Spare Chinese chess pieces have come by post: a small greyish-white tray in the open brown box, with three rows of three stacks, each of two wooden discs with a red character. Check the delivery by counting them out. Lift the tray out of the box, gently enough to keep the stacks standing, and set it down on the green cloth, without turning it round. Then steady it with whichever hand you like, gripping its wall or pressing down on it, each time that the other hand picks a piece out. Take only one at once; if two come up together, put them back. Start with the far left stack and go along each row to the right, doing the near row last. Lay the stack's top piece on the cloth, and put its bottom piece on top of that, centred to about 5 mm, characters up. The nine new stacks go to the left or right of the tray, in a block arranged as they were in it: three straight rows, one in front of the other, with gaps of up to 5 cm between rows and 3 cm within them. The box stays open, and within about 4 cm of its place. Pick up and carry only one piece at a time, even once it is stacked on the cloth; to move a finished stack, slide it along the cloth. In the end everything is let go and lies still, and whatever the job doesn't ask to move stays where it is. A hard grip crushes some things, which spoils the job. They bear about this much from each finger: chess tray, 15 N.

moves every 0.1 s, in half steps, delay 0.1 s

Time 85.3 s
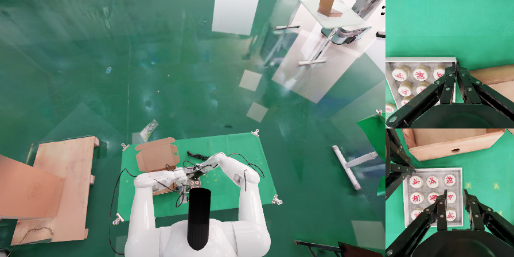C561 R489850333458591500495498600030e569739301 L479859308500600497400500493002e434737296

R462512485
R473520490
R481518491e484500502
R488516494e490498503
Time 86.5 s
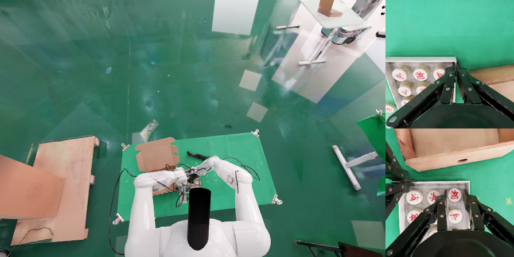C561 R483858331458591499493498600030e563742300 L479859308500600497400500493002e434737296

R493498497
R495498496
R495498496
hold
hold
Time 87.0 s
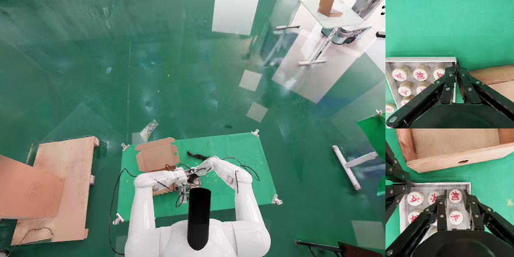C561 R483858331458591499494498600030e562742300 L479859308500600497400500493002e434737296

hold
R500500500500500500490
R500500500500500500490
R500500500500500500493
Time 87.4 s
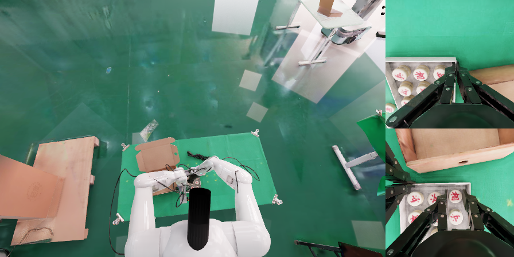C561 R483858330458591499494498600024e562742300 L479859308500600497400500493002e434737296

hold
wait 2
R500494500
R500486500
R504474502
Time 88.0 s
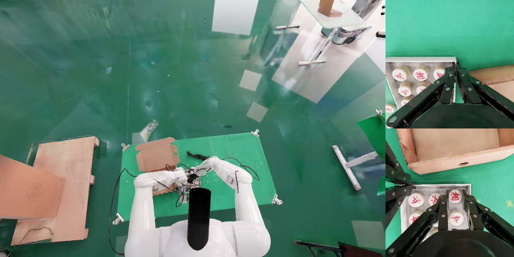C561 R482856330457590499494498600024e563742301 L479859308500600497400500493002e434737296

R506466505
R513468508
R521474509
R520486508
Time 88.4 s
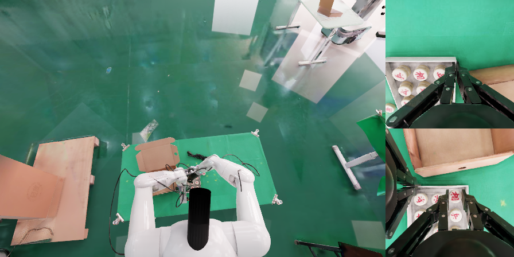C561 R482851330457590499493498600024e565740302 L479859308500600497400500493002e434737296

R509494506
R504498502
R504498502
R502498503
R502498503
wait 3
R518500504
R534500510
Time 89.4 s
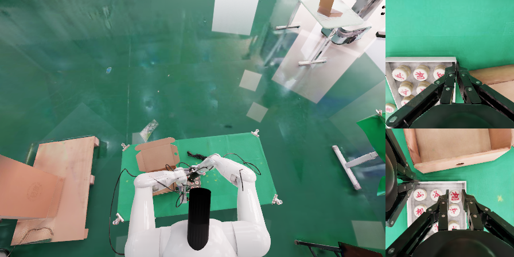C561 R484850331458591499493498600024e567738302 L479859308500600497400500493002e434737296

R560500518
R570500521
R553502519
R552500517
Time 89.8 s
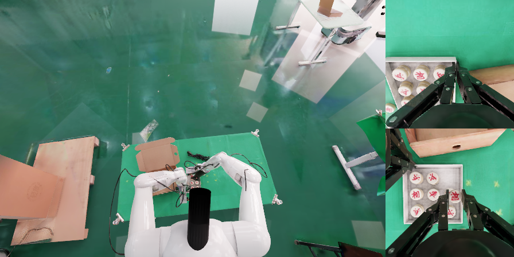C561 R496850335458591499493498600024e574737301 L479859308500600497400500493002e434737296

R559498517
R576500524
R551502515
R542502514
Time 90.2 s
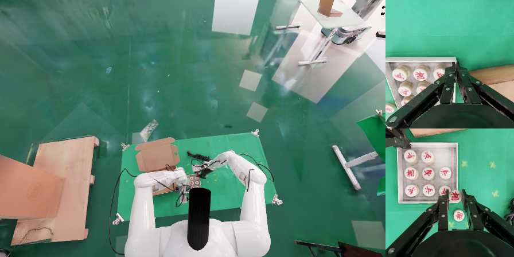C561 R507850338458591499493498600024e579736300 L479859308500600497400500493002e434737296

R540502511
R541504512
R531508509
R523510508
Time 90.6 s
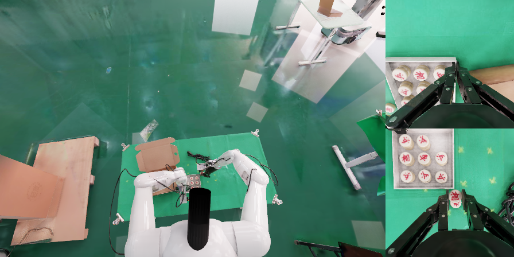C561 R513850340458591499493498600024e581736300 L479859308500600497400500493002e434737296

R520510503
R510514497
R505518496
R502520496
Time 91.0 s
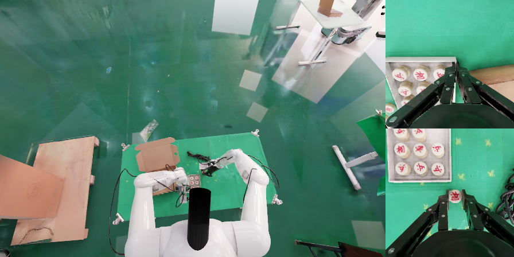C561 R517852341458591499493498600024e580736299 L479859308500600497400500493002e434737296

R495512496
R496512498
R496514498
R498514497
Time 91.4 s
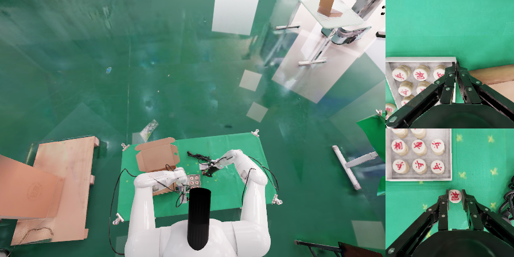C561 R517855341458591499493498600024e579737299 L479859308500600497400500493002e434737296

R496508495
R496504498
R497504500
R497504500
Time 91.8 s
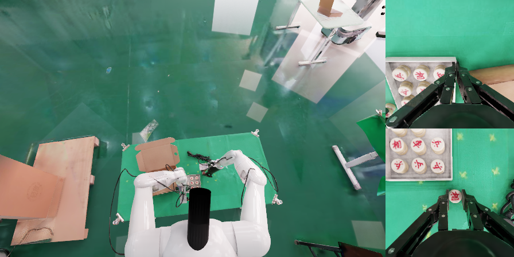C561 R517855341458591499493498600024e579738299 L479859308500600497400500493002e434737296

hold
hold
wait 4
R500500500500500500507
R500500500500500500507
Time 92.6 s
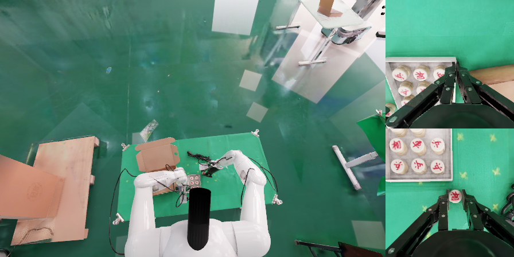C561 R516856341458591499493498600025e578738299 L479859308500600497400500493002e434737296

R500500500500500500505
hold
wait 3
R500492500
R500486500
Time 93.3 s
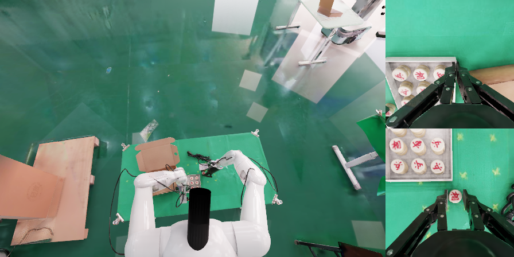C561 R516855341458591499494498600029e579738299 L479859308500600497400500493002e434737296

R499474498
R499464498
R477470489500500497500
R460482482500500493500
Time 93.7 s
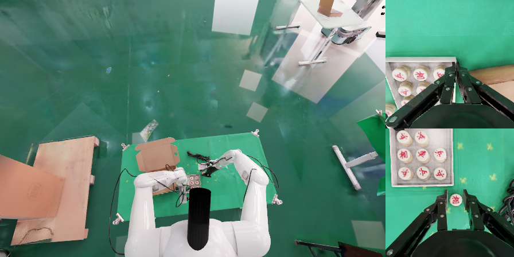C561 R513850339458591499495499600029e580736300 L479859308500600497400500493002e434737296

R441492476500498493500
R432494478501496494500
R444496481
R452500485502498496500
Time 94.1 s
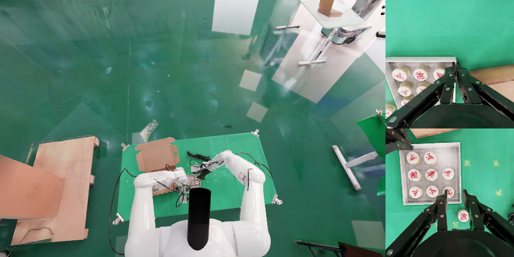C561 R503849335461592498495500600029e576736302 L479859308500600497400500493002e434737296

R460502489501500494500
R462500488
R473506493
R483512493
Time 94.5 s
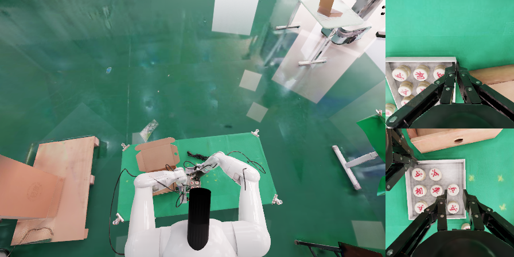C561 R494850332463593498494500600029e570736303 L479859308500600497400500493002e434737296

R487512492500500497500
R496514495
R499514498
R502516499
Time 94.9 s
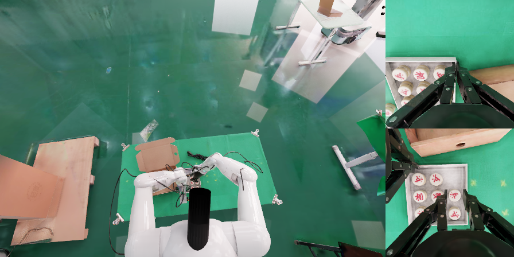C561 R492852331464593499495499600029e567737303 L479859308500600497400500493002e434737296

R502512499
R502512499
R502516499
R502512499
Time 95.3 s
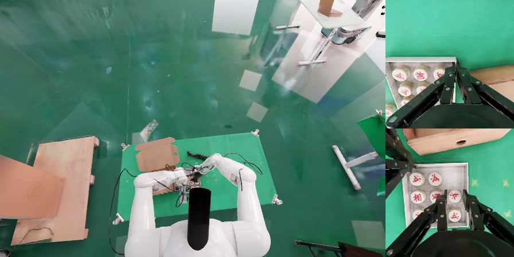C561 R492854331464593499495499600029e567738302 L479859308500600497400500493002e434737296

R502506499
hold
Re499492506
Re499492506
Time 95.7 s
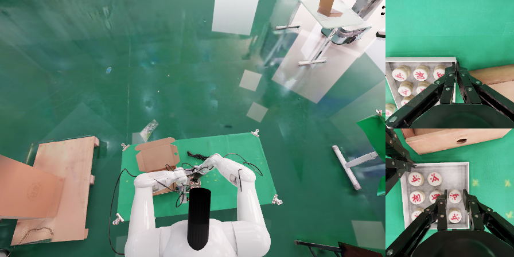C561 R492856331464593498494500600029e566739302 L479859308500600497400500493002e434737296

R504498505
R502498503
hold
hold
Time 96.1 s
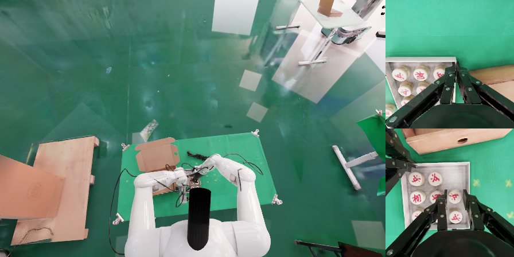C561 R492855331464593499495499600029e566738303 L479859308500600497400500493002e434737296

hold
hold
hold
hold
